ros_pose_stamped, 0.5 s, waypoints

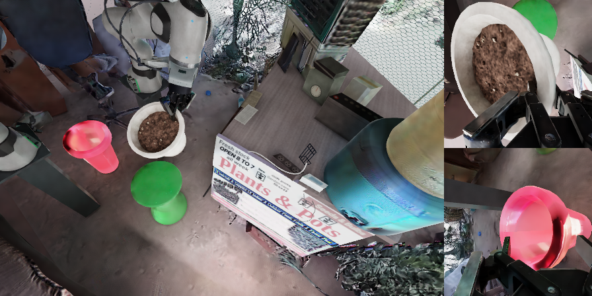R -253 -248 534, 39 69 -62, -2 -66 -75, 88. L 454 147 981, -3 -26 -97, 6 96 -26, 24. Camera 868 -156 1540, -30 47 -83, 75 66 10
right_pose: {position: {x: -0.2526, y: -0.2476, z: 0.5335}, orientation: {x: -0.894, y: 0.091, z: -0.175, w: 0.401}}
right_gripper: {position: 0.0875}
left_pose: {position: {x: 0.4537, y: 0.1473, z: 0.9809}, orientation: {x: -0.034, y: -0.991, z: 0.131, w: 0.011}}
left_gripper: {position: 0.0244}

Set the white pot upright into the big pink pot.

right_pose: {position: {x: -0.2526, y: -0.2477, z: 0.5334}, orientation: {x: -0.894, y: 0.091, z: -0.175, w: 0.402}}
right_gripper: {position: 0.0878}
left_pose: {position: {x: 0.3058, y: 0.0515, z: 0.8746}, orientation: {x: -0.245, y: -0.960, z: 0.134, w: 0.024}}
left_gripper: {position: 0.0000}
